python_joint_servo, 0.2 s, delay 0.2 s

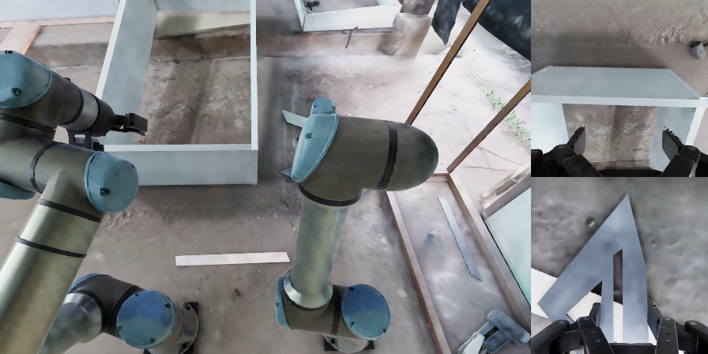R joints 80 -66 112 -136 -91 74, 558 -225 10, 0 -2 -100, 99 11 -1, 57. L joints 71 -127 112 -105 -81 -16, 377 306 428, 50 0 -86, 0 100 -1, 88. Camera -105 -18 936, 56 -2 -83, -3 -100 0
right.servo_j([1.391, -1.152, 1.950, -2.373, -1.597, 1.287])
right.gripper.move(0.057)
left.servo_j([1.246, -2.216, 1.961, -1.832, -1.421, -0.273])
left.gripper.move(0.088)

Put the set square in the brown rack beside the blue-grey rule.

right.servo_j([1.391, -1.163, 1.945, -2.356, -1.597, 1.287])
right.gripper.move(0.016)
